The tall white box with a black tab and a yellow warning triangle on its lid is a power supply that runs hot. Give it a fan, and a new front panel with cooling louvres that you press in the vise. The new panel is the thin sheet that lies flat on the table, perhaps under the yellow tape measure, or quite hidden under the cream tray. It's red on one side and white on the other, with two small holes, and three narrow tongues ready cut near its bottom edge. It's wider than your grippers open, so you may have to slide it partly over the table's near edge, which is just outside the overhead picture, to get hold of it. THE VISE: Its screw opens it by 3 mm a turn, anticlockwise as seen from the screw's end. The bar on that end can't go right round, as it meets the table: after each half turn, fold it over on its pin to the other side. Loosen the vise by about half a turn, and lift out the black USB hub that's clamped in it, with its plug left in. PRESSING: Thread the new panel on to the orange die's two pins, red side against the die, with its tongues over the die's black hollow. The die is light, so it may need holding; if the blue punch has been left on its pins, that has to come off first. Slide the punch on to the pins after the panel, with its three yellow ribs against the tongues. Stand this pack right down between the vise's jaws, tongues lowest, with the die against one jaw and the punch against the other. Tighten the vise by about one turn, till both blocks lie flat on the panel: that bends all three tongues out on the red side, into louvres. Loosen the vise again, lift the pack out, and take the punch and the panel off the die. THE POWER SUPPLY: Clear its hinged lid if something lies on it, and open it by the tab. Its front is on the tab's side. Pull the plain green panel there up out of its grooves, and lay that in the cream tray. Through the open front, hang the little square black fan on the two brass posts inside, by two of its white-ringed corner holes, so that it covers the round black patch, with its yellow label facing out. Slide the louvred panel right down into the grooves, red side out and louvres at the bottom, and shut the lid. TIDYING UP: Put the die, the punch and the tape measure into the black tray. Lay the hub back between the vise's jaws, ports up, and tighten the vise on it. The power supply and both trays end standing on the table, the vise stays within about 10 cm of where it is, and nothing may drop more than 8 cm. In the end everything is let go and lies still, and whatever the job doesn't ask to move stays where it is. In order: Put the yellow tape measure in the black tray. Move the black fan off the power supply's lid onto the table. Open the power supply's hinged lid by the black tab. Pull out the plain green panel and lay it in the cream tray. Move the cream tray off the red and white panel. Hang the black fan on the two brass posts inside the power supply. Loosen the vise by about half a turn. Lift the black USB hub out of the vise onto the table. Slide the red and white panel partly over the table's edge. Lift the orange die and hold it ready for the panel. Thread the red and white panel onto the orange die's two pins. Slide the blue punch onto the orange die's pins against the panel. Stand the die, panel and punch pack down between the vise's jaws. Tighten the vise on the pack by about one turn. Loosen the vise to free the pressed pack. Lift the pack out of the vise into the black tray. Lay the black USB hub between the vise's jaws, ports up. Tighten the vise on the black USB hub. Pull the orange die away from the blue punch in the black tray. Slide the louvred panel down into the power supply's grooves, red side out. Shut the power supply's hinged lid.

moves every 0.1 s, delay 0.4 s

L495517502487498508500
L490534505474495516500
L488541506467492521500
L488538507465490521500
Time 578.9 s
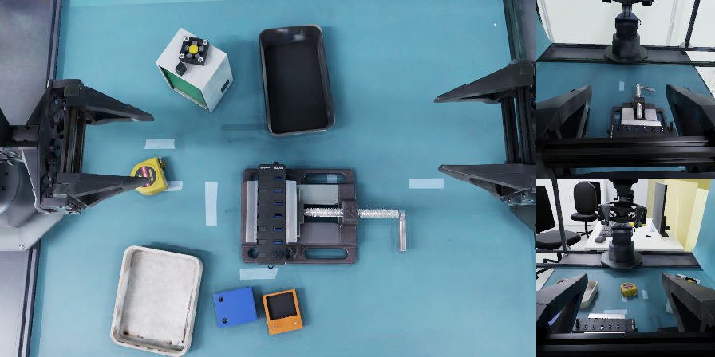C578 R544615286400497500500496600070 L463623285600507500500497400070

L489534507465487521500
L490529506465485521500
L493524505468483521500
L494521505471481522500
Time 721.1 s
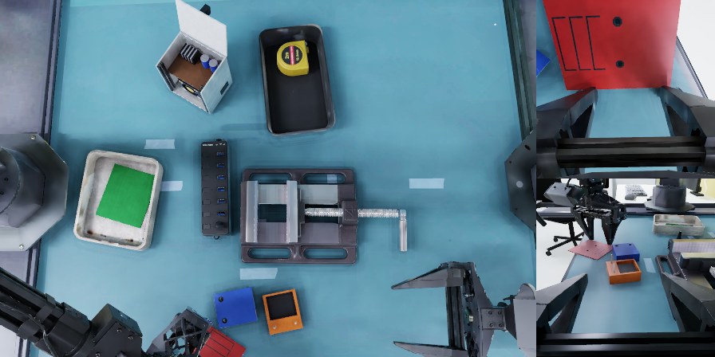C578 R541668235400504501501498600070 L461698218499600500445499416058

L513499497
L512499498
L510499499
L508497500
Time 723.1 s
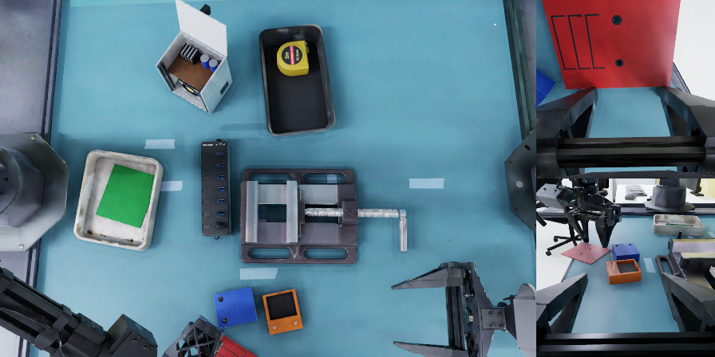C578 R541668235400503501501498600070 L465698216498600501445500416058

L562470527498467496508
L571478533498459496500
L569485533499458497500
L567486531499461498500
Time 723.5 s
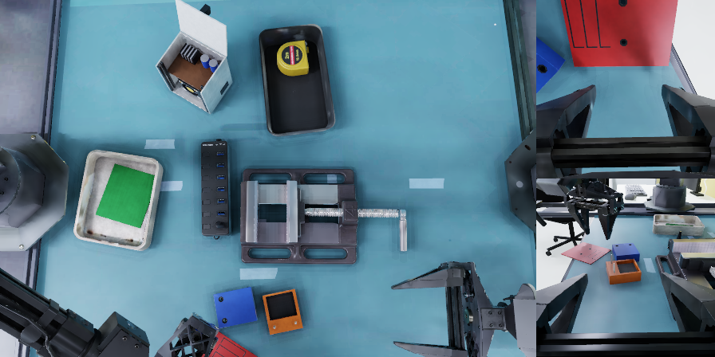C578 R541668235400503501501498600070 L466690218496600502450500413065

L557488525499471498500
L547490520499480497500
L529491512499490497500
L515490505499496497500
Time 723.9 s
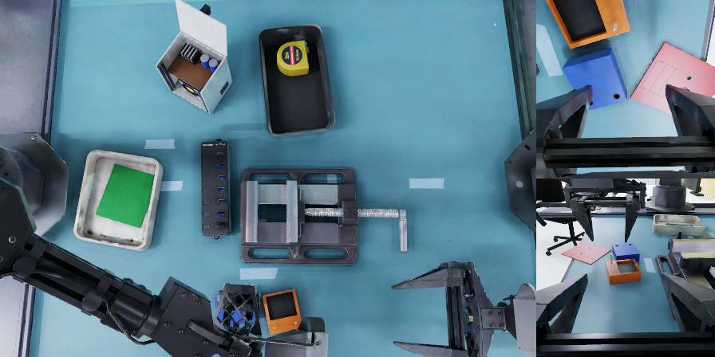C578 R541668235400503501501498600070 L488685229498600501496500400069

L508489501499499497500
L506489502500500497500
L506490502500500497500
L507489501499500497500
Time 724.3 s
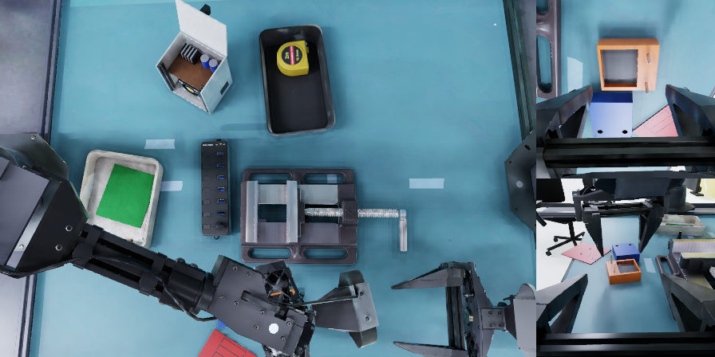C578 R541668235400503501501498600070 L501685235498600500519501402069

L507489501499500497500
L506489501499500497500
L506489501499499496500
L506489501499499496500
L506490502499500497500
L505490502
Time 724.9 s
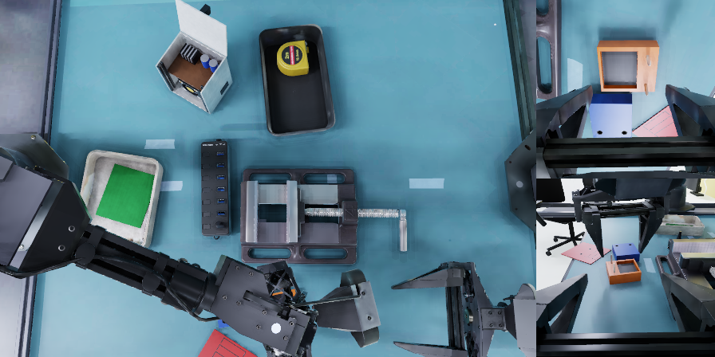C578 R541668235400503501501498600070 L501685235497600500519501402069

L505489502
L505489502
L505489502
L505490502
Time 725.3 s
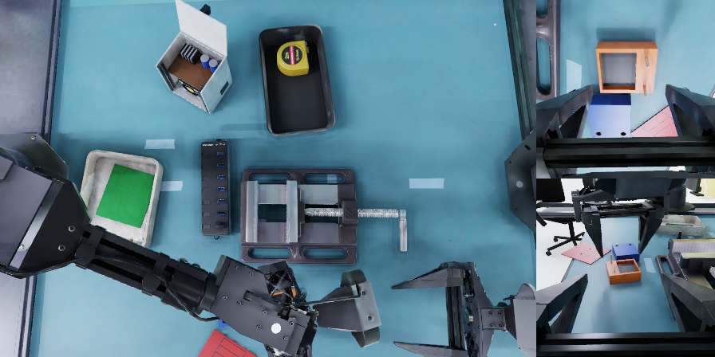C578 R541668235400503501501498600070 L501685235498600500519500402069

L505490502
L505490501
L505490502
L504491502
L504490502
L504490501
L503490501
L503490501
L503491501
L504497501
L503502501
L502508502
L500514503
L498517503
L497518504
L496519504
L496516504
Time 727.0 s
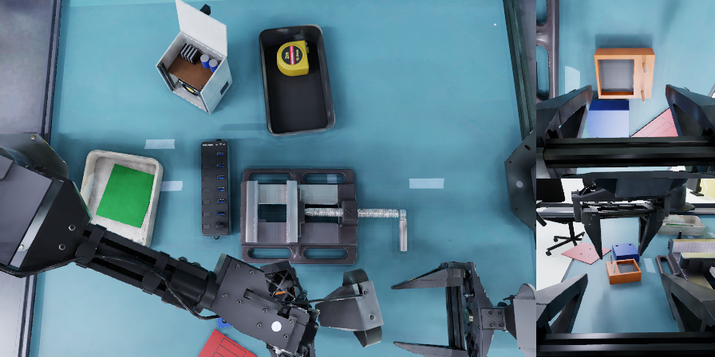C578 R541668235400503501501498600070 L503686235501600499519499402069

L496515504502500501500
L496517503
L495518503
L495518502
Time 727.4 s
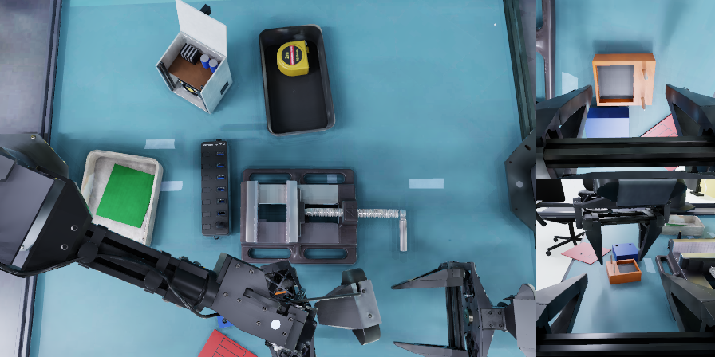C578 R541668235400503501501498600070 L503688235502600498519498402069

L495515502
L494513501
L495511502501500503476
L495510501501501503477
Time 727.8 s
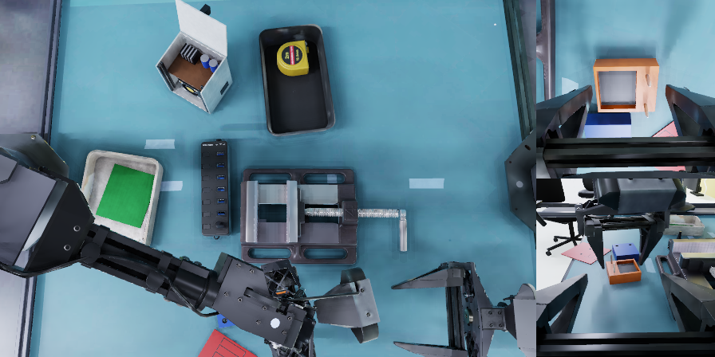C578 R541668235400503501501498600070 L504691236504600499519498402069

L495510501501500502486
L496508502
L496508502
L495508502
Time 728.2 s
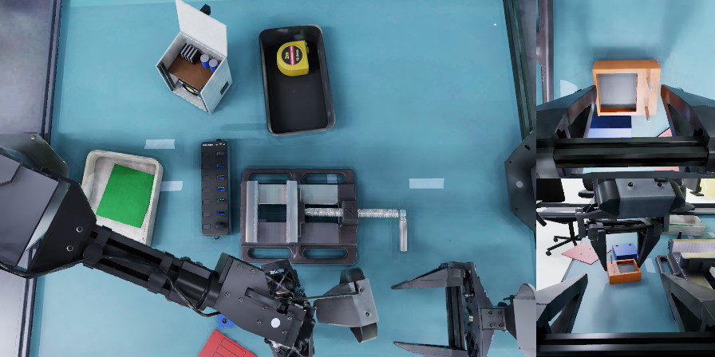C578 R541668235400503501501498600070 L504692236503600499519498402054

L496507502
L496507502
L496507501
L496507502
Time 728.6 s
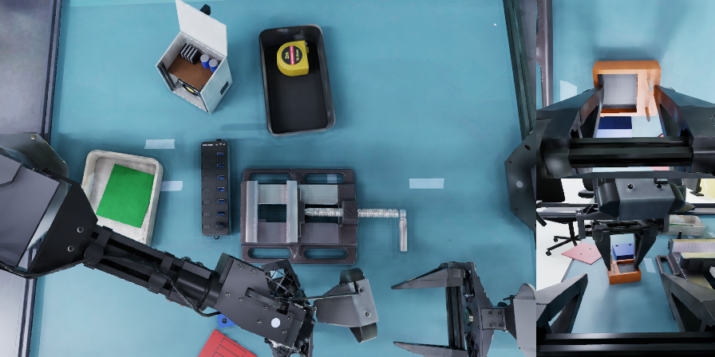C578 R541668235400503501501498600070 L503692236503600499519498402046

L496508502
L495507501
L496508502
L495507501
L496507502
L496507502
L495507501
L495507501
L496508502
L495507501
L496507501
L495508501
L495507501
L495507501
L496506501
L496507502
L497506501
L497506501
L496506501
L497506501
L497506501
L497506501
L497506501500500502524
L497506501500500502524
L497506502501500502514
L497506501
L497506501
L498505501
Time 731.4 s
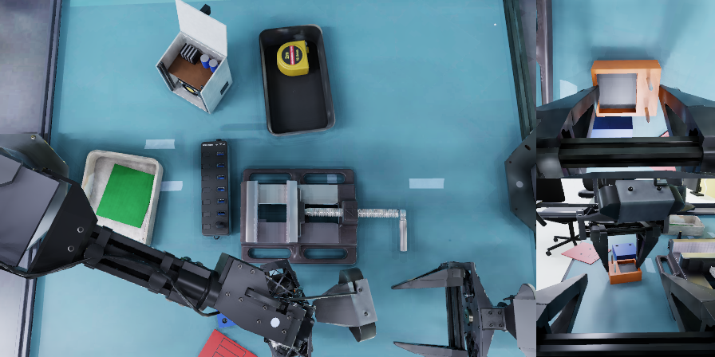C578 R541668235400503501501498600070 L503693236503600499519498402062

L498505501
L497508501
L497510501
L496513501
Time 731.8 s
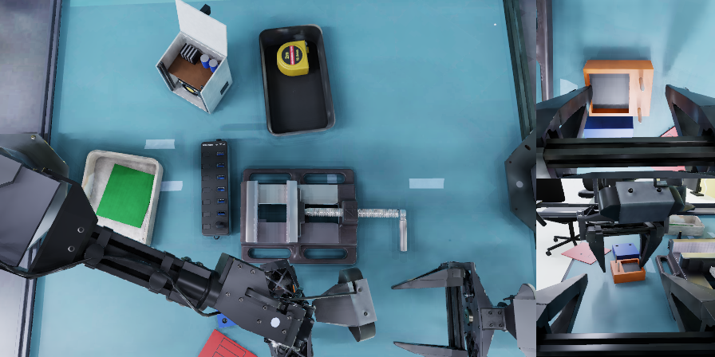C578 R541668235400503501501498600070 L503693236502600499519499402069

L494515501
L494512501
L496509501
L495509500
L495509501
L495509500
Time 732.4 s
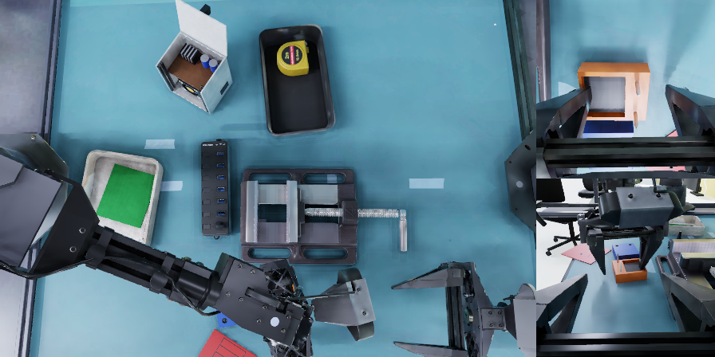C578 R541668235400503501501498600070 L503694236503600499519499402069

L495509500
L495509500
L495509500
L495504501
L495498501
L495493500
L496488500
L498483499
L501478498
L503480497
L503485497
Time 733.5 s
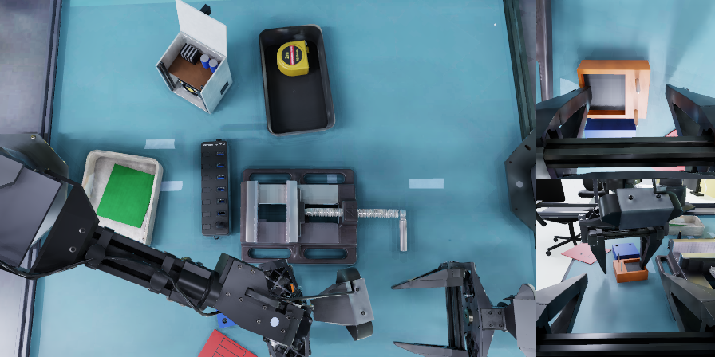C578 R541668235400503501501498600070 L502694236500600500519500402069

L502489500
L502490503499501499500
L501491504
L501493506
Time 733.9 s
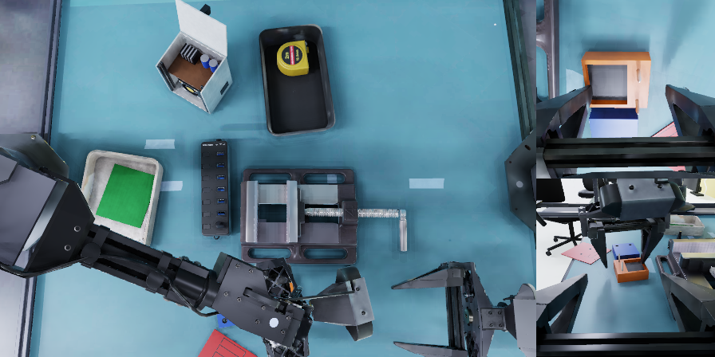C578 R541668235400503501501498600070 L501691237499600501519501402069

L500493508499501499500
L500493507
L500494505
L499495501
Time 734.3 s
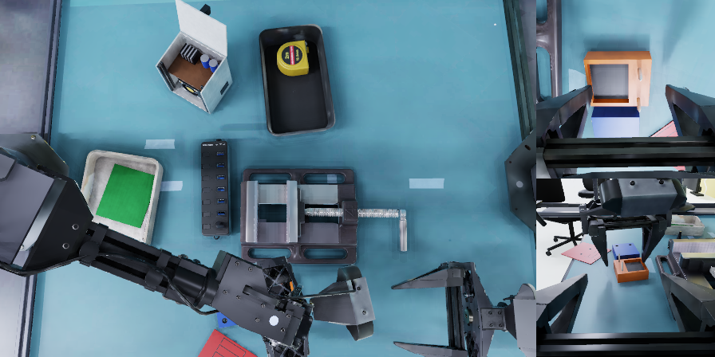C578 R541668235400503501501498600070 L501690237499600500518501402069

L499495501
L500495501
L499495500
L499495500
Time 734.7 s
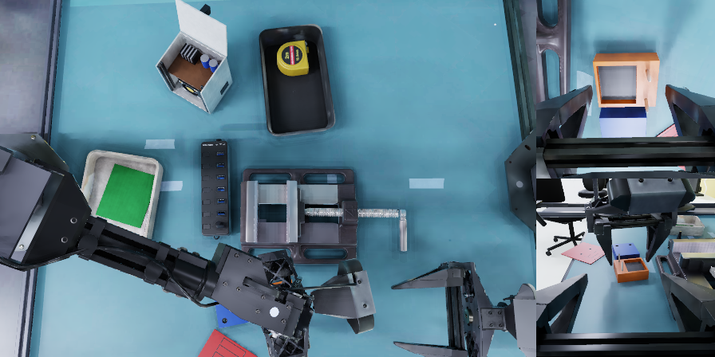C578 R541668235400503501501498600070 L501690239499600500517500401069

L499495500
L500494500
L500496500
L500497500
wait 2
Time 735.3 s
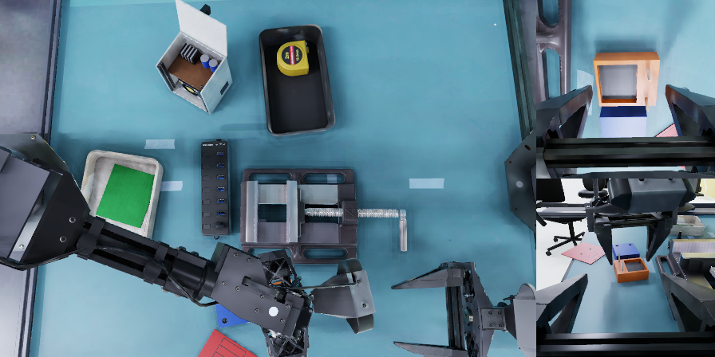C578 R541668235400503501501498600070 L501689239500600500517500401069

hold
hold
hold
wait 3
L498503501
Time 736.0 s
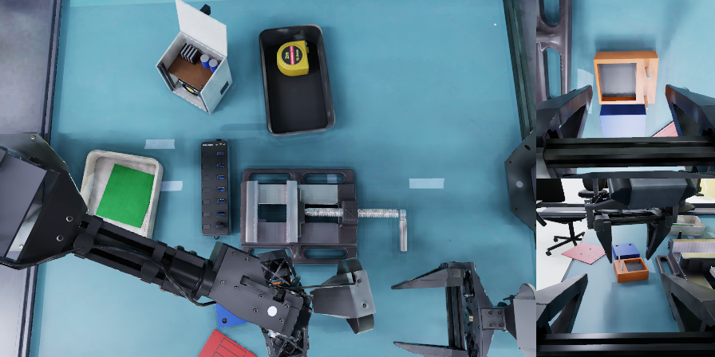C578 R541668235400503501501498600070 L501689239500600499517499401069

L497503502
L498507502
L499509501500499499500
L500511501
L501513501
L501513500
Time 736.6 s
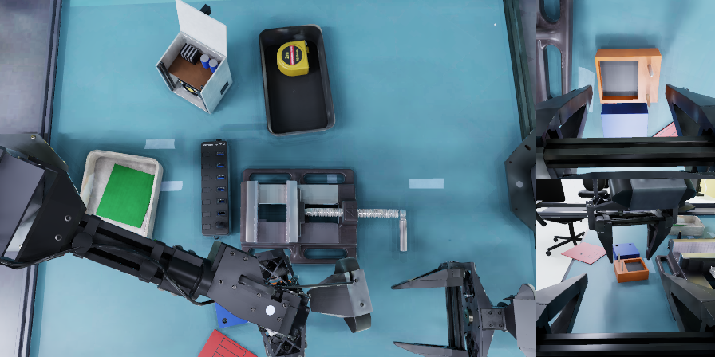C578 R541668235400503501501498600070 L500689240500600500517500401069

L499516501
L499516502
L498518501
L498519501
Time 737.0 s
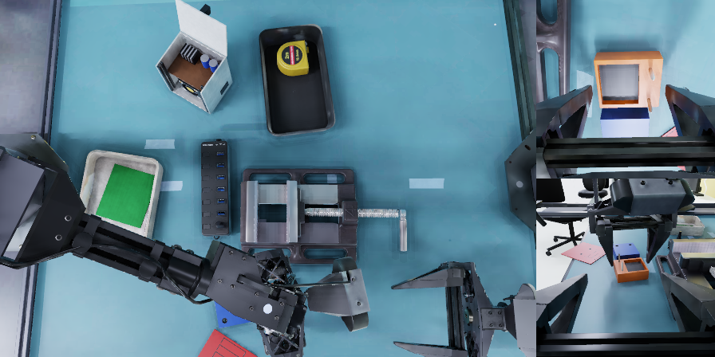C578 R541668235400503501501498600070 L500691239502600499517499401069

L498520502501499503500
L498517502501499503500
L498514502
L499512501
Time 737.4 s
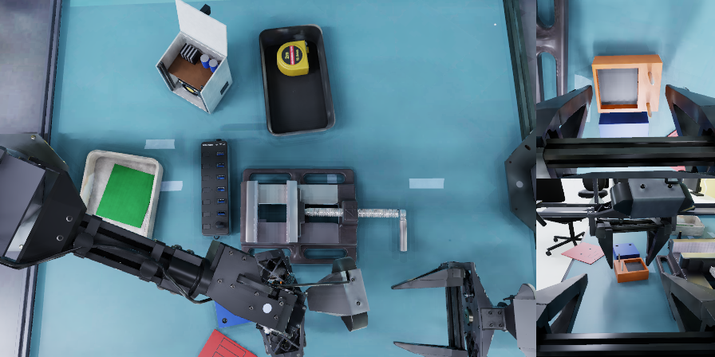C578 R541668235400503501501498600070 L501693239503600499517498401069

L499512502
L499511501
L499511502
L499511501
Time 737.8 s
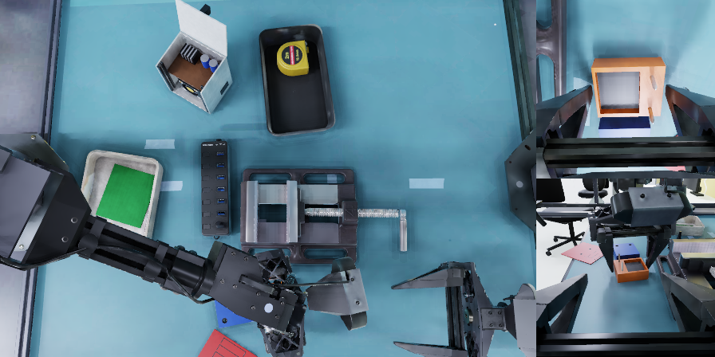C578 R541668235400503501501498600070 L501694240502600499517499401069

L499511501
L498511501
L499511502
L499511501
L499511501
L498511501
L499511501
L499508501
L499507501
L500507501
L499507501
L499506501
L499506500
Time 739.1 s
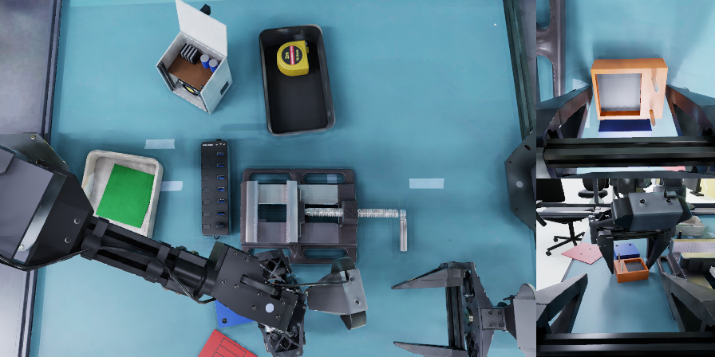C578 R541668235400503501501498600070 L500696240501600499517499401069

L500506501
L499506501
L499506501
L499506501
L499506501
L499506500501499501477
L499506501501499501477
L500503500500500500485
L500503500500500500485
L500503500500500500485
L500503500
L500503500
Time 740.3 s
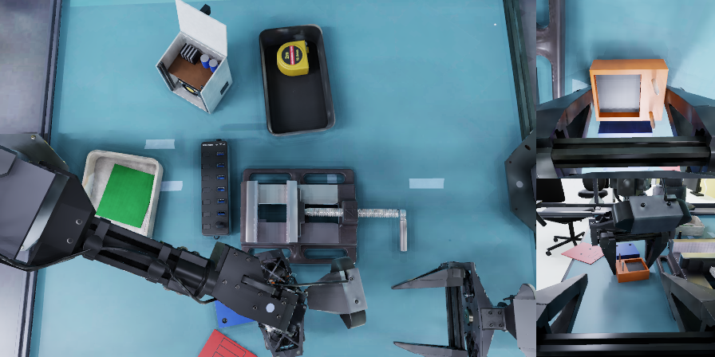C578 R541668235400503501501498600070 L500696240501600499517499402062

L500503500
L500503500
L500503500
L500503500
L500503500
L500503500
R488497500 L500497500
R477494499500500501500 L500491500
R472498501 L500485500
R474503500 L501480500
R485505499 L506463498495496495490
R493503498 L511447496491493490490
R497501499 L516451495481484483490
R498501499 L517464496475476478490
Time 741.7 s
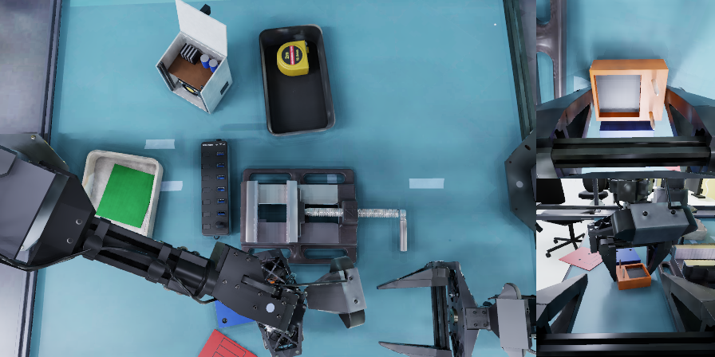C578 R535668235400503501501498600070 L499696240498600500518500402062

R498501499 L518476497472470477490
R498501499 L517480496472468477490
R498500499 L517481495474466476490
R498500499 L517482495476465476490
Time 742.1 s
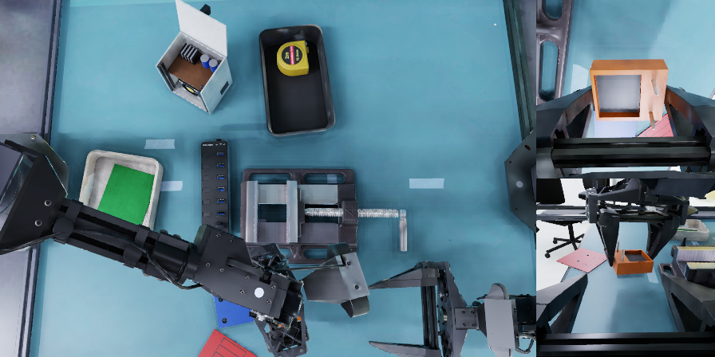C578 R533669235400503500500497600070 L502685239511598487529484406062

R498500499 L517483495478465476490
R498501500 L516484494480465475490
R498500499 L516485492482464475490
L517485492485465473490
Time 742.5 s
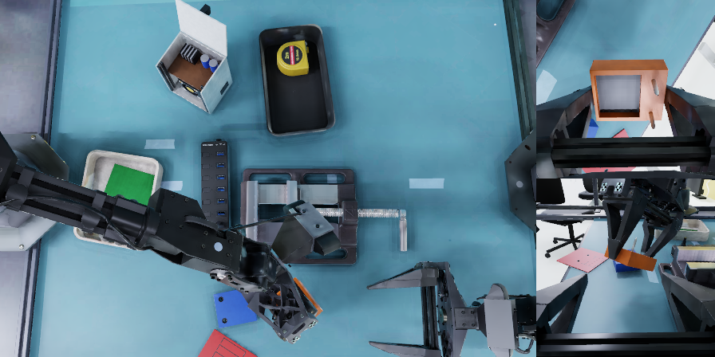C578 R533669235400503500500497600070 L508680239546583469553446434062

L518495494489469477490
L517506496492473481490
L511506496496484488490
L507500496499493493490
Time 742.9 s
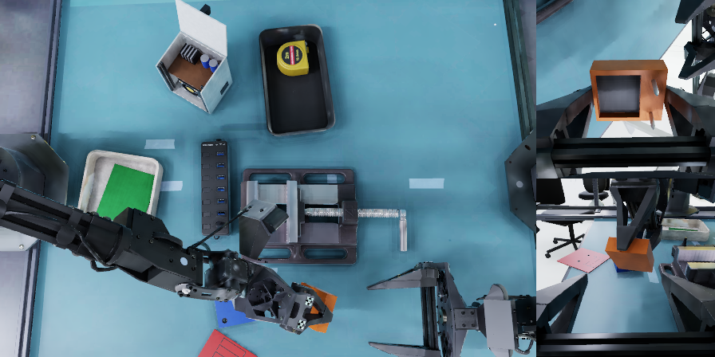C578 R532669235400503500500498600070 L515675239580557481553418477062

L504497496500499497490
L503498496
L502498495
L502498495
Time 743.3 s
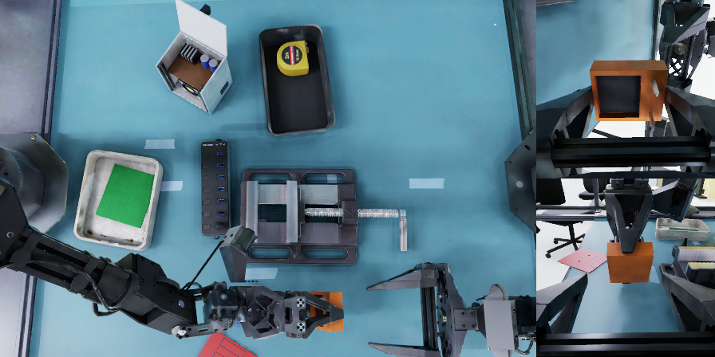C578 R532669235400503500500498600070 L518676238592539501539408498062

L502499495
L502498495
L502498495
L502498496
L501499497
L501499497
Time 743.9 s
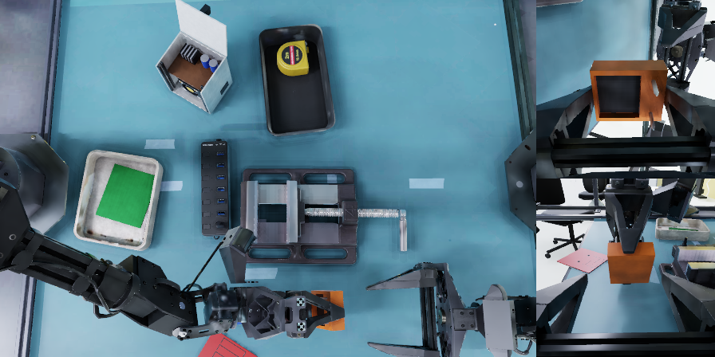C578 R532669235400503501501498600070 L519676238592538502538408499062

L500500497
L500499497
L500499497
L500499498
L500499497
L500500498
L500499497
L500499498
hold
L500499498
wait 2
L500499498
R492501505
R485503508
R481504508501500501500
R481505504501499501500
R485504499
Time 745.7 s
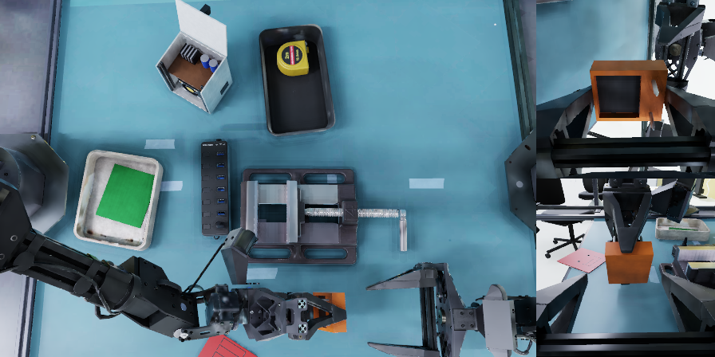C578 R532669235400503500500498600070 L519675238593538502538407499062

R487502497
R488501498
R490501497
R491501499
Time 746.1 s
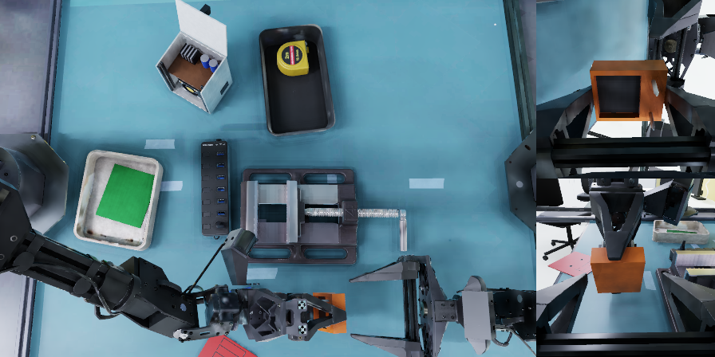C578 R526670238400502501501498600070 L519675238593538502538407498062

R492501498
R492501498501499500500
R492501498
R495500497
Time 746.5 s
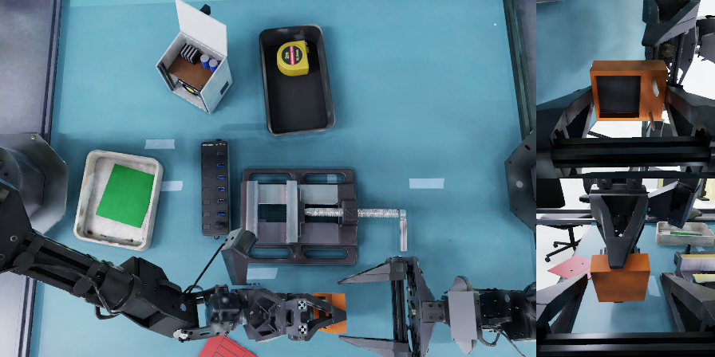C578 R522670237400501500500499600070 L519675238593538502538407498062

R498501497501499499500
R500501498
hold
R500499498
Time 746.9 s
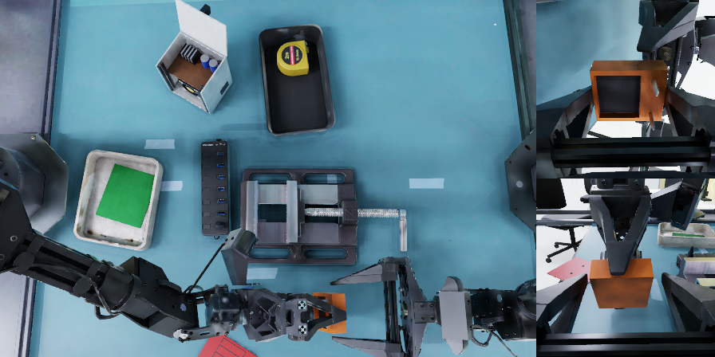C578 R519670237400501499499499600070 L519675238593538502538407498062

hold
hold
R500499498
hold
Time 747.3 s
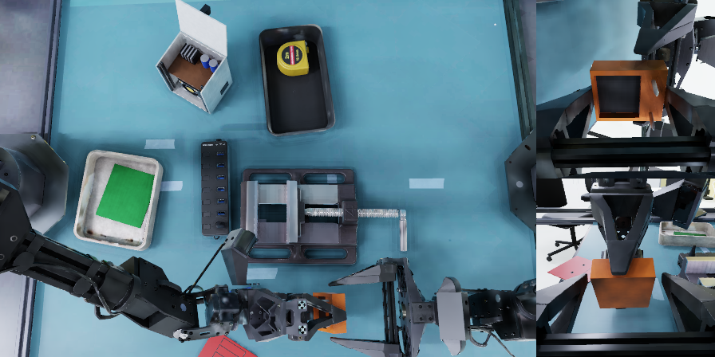C578 R519671236400502499499499600070 L519675238593538502538407498062

R500499499501500500471
R500499499501500501471
R500499500500500500482
R500499501500500501488
R500499500500500501488
R500499500500500501488
hold
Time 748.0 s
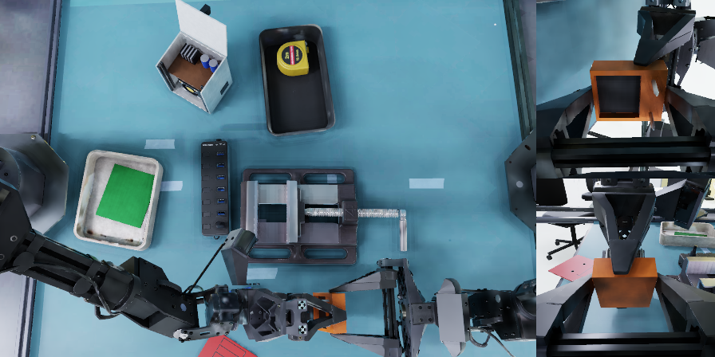C578 R519671236400502498498498600054 L519675238593537502537407498062

hold
hold
hold
L500500500500500500514
L500500500500500500509
L500500500500500500507
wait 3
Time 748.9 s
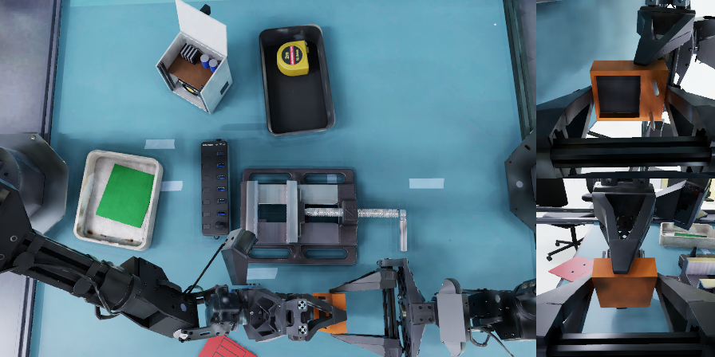C578 R519671236400501498498498600054 L519675238593537502537407498066

hold
L490497500
L481493500
L474490500
L472485500
L467490490504513504500
L462495480509526509500
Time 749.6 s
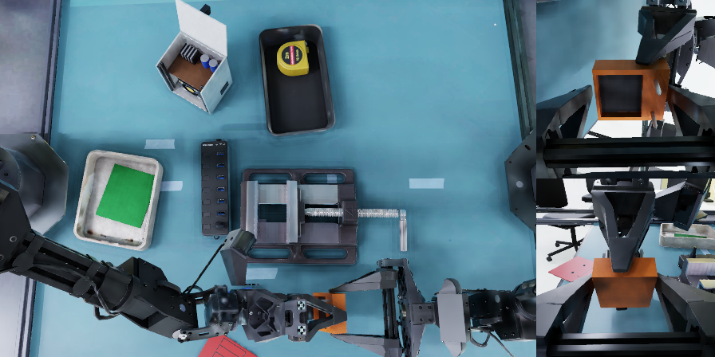C578 R519670236400501498498498600054 L518675238593538502538407498069

L464499475514535512500
L467503475518538513500
L472506481523537512500
L475507484526536511500
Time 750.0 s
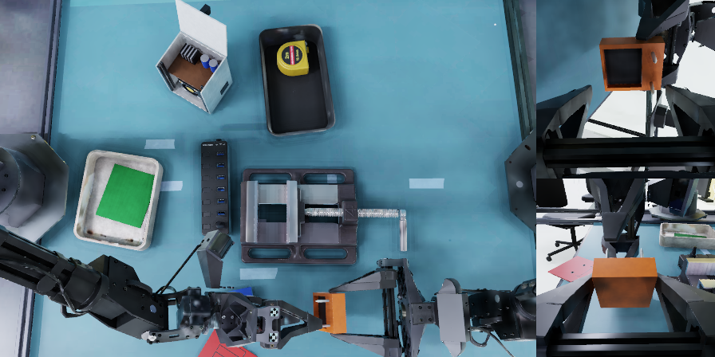C578 R519671236400501498498498600054 L508672234591540494540409492070

L479503484528534508470
L482500484529533506470
L484499486532531504482
L484498485534530502500
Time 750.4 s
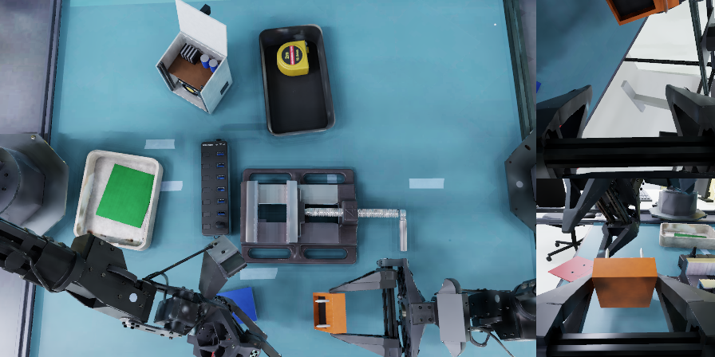C578 R519671236400501498498498600054 L498674223574559466541422453070

L484500484536528501500
L485504486538527500500
L486505487539524497500
L487503488540522495500
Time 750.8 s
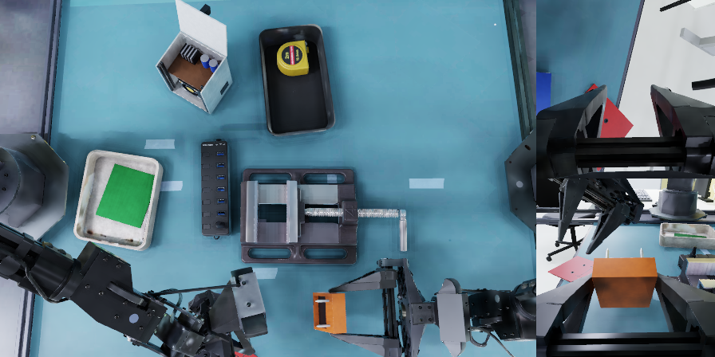C578 R519671236400501498498498600054 L491676217553577465518449416041

L488502487541520492500
L488501487541518491500
L489501487541517488500
L489500488541515486500
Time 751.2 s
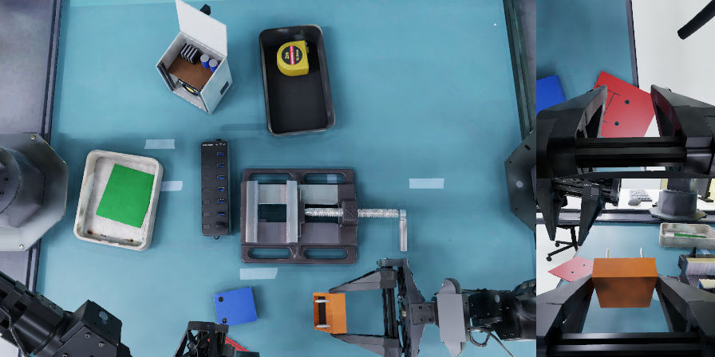C578 R519671236400501498498498600054 L486676211546588487486493401041

L489499487541513483500
L488498486540512481500
L488500486539511478500
L487500486538510476500
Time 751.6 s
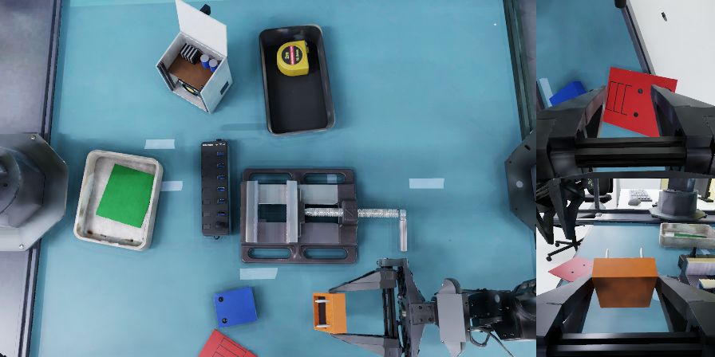C578 R519671236400501498498498600054 L481678205557580518465543417041

L486503485537509474500
L485505484536509472500
L487520489528507477500
L489533495520504482500
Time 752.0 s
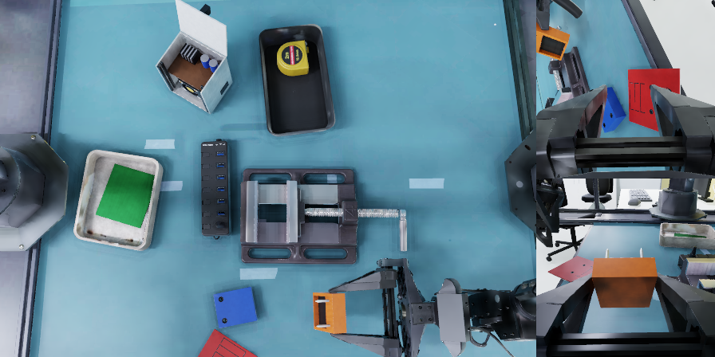C578 R519671236400501498498498600054 L476679199577551539468583455041

L495536502509501489500
L499534507502500494500
L500518506499500496500
L501505504499499497500
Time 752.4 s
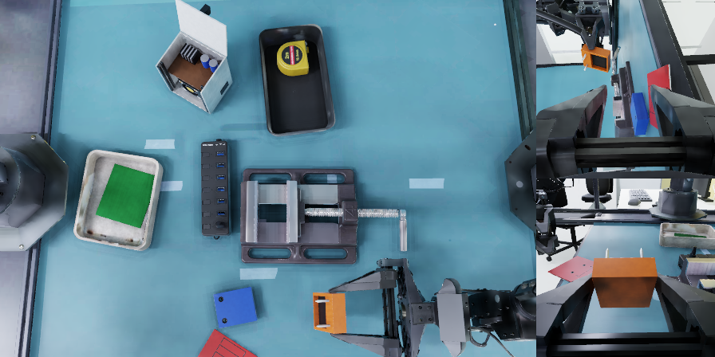C578 R519671236400501498498498600054 L470686194590511541490599496041

L501497502498499497500
L501495502498499497500
L501495503498499497500
L501496503498499497500
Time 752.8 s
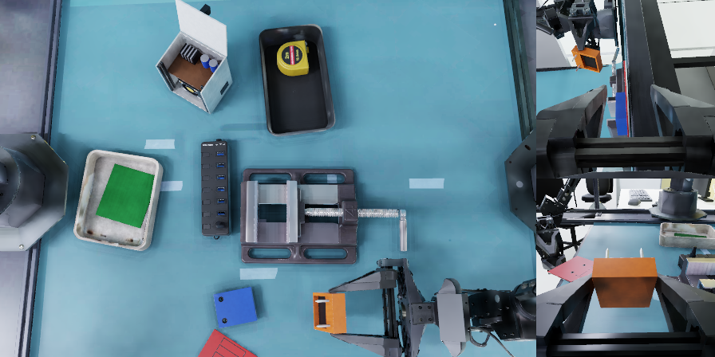C578 R519671236400501498498498600054 L469697195592503540495600503041

L501496503498499497500
L501496503498498498500
L501496503498498498500
L501496503498498498500
L501496503499499498500
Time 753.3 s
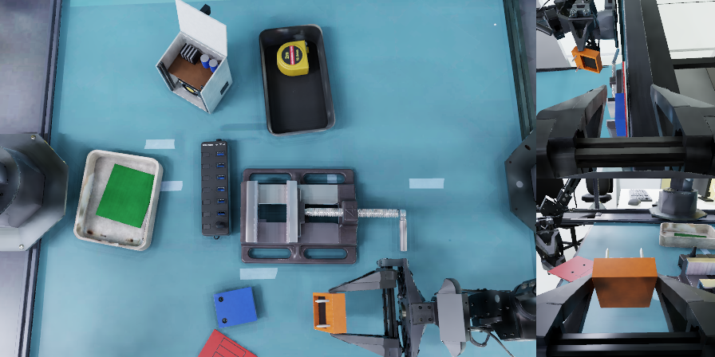C578 R519671236400501498498498600054 L469697194592503540496600503041

L501496504
L501496504
L501496503499499497500
L501496503499499497500
